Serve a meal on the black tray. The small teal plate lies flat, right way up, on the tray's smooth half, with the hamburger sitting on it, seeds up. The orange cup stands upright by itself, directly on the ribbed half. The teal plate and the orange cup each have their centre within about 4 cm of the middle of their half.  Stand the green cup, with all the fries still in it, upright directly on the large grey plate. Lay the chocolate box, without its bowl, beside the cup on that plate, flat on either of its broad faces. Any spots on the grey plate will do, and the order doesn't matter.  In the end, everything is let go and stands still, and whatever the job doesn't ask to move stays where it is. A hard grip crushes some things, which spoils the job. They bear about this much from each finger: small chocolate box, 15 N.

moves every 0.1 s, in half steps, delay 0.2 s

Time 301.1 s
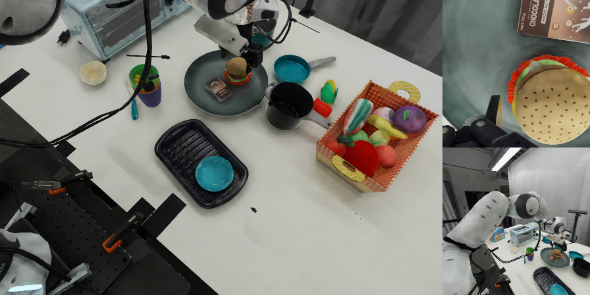C562 R513662400498600498425500566088e443539323

R513526520505500497500
R513518520505500497500
R515514523507500498500
R515512523507500498500
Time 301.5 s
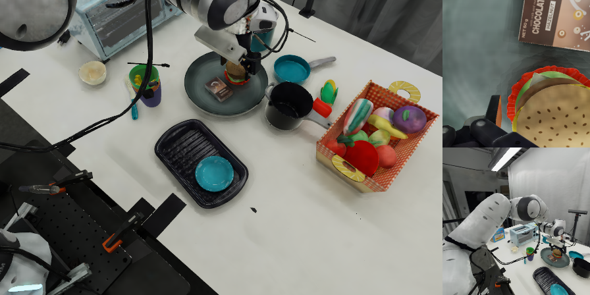C562 R513665400498600498425500566088e443541324

R515512523507500498500
R515512521505500497500
R512512518505500497460
R508512515504500499460
R506508510502500501460
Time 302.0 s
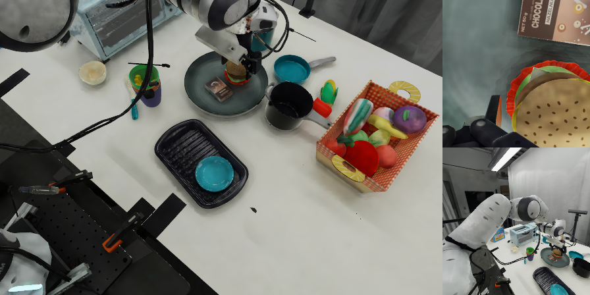C562 R514666401500600499425500566084e444542325

R503502505502500501460
R500500500499500502460
R499500498499500502460
R499480498499500502460
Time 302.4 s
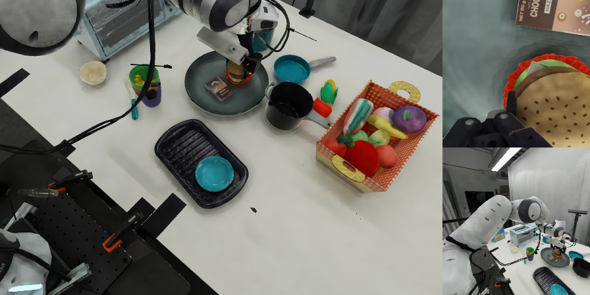C562 R515667403500600500425500566065e444543325

R497458495499500502460
R494434476499498502490
R485412455498496501490
R470410405497492503490
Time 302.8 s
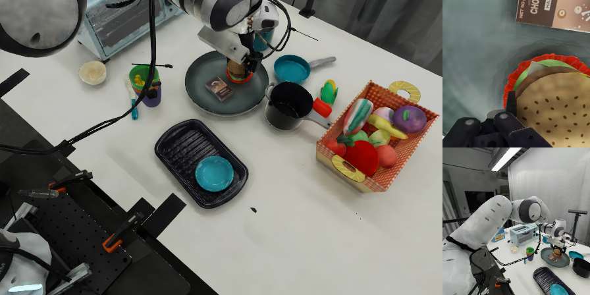C562 R516665403501600502425499566065e444541324

R453418359495488503490
R440438318495484503490
R433454297496480501490
R427466288498476501490
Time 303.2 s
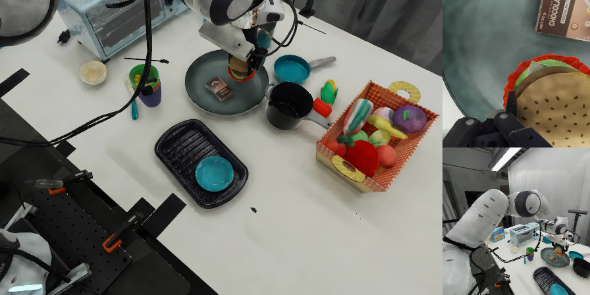C562 R516656392500600501421499562065e442532318

R422472284498474499490
R421474288498474499490
R418474291501474498490
R419478296501474498490
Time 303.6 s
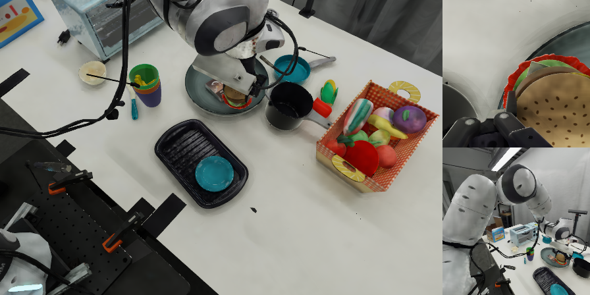C562 R511655365499600500415499552065e439518306

R421482296501476498490
R426498316501480498490
R431514334501484498490
R441530382501488498490
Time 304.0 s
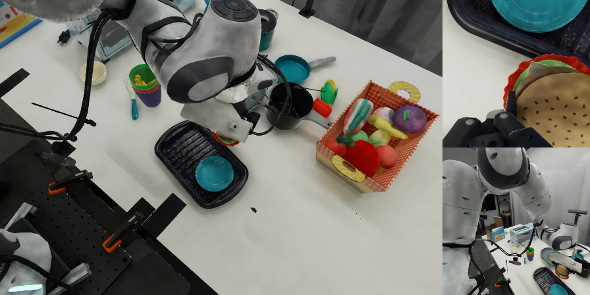C562 R505656337498600500409499542065e436510296

R453542423502492499490
R463538461
R472536482
R480528490
